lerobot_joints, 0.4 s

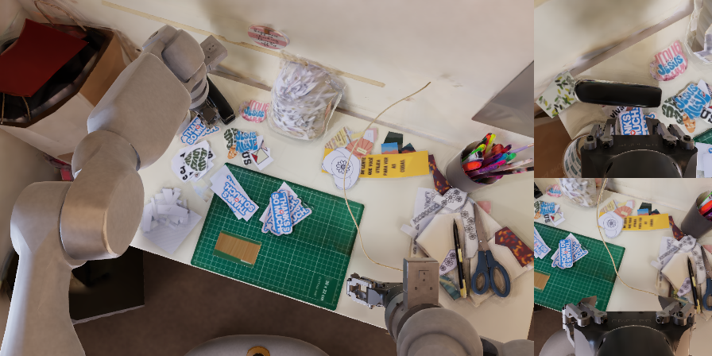R joints 35 19 -89 142 143 -14 70, 321 -215 172, 35 1 -94, 2 -100 0, 94. L joints -23 -92 141 -37 -123 41 37, 645 121 14, 4 -5 -100, -69 -72 0, 45. Camera 267 -24 1103, 22 1 -97, 3 -100 0
{"right_j1.pos": 34.9, "right_j2.pos": 19.5, "right_j3.pos": -88.7, "right_j4.pos": 142.3, "right_j5.pos": 143.1, "right_j6.pos": -14.2, "right_j7.pos": 70.0, "right_grip.pos": 93, "left_j1.pos": -23.2, "left_j2.pos": -91.5, "left_j3.pos": 140.9, "left_j4.pos": -36.6, "left_j5.pos": -122.7, "left_j6.pos": 41.4, "left_j7.pos": 36.6, "left_grip.pos": 44}

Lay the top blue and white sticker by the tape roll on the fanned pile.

{"right_j1.pos": 34.9, "right_j2.pos": 19.5, "right_j3.pos": -88.7, "right_j4.pos": 142.3, "right_j5.pos": 143.1, "right_j6.pos": -14.2, "right_j7.pos": 70.0, "right_grip.pos": 93, "left_j1.pos": -23.0, "left_j2.pos": -91.5, "left_j3.pos": 140.9, "left_j4.pos": -36.2, "left_j5.pos": -122.7, "left_j6.pos": 41.4, "left_j7.pos": 36.6, "left_grip.pos": 43}
